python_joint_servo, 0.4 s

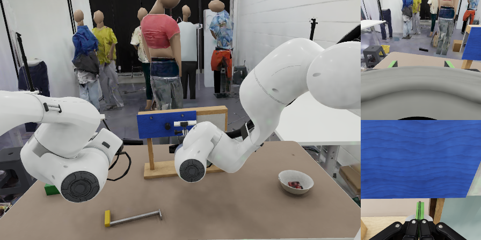R joints 16 17 27 -123 -124 131 141, 598 -29 126, 96 6 -26, 6 -100 0, 0. L joints -2 -44 -33 -164 98 149 -134, 435 251 232, 96 22 -20, 22 -97 -1, 88. Camera -268 -27 581, 93 1 -37, -1 -100 -4
right.servo_j([0.278, 0.288, 0.474, -2.150, -2.162, 2.278, 2.462])
right.gripper.move(0.000)
left.servo_j([-0.042, -0.772, -0.578, -2.855, 1.712, 2.602, -2.343])
left.gripper.move(0.088)

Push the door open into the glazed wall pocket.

right.servo_j([0.292, 0.239, 0.490, -2.215, -2.129, 2.252, 2.479])
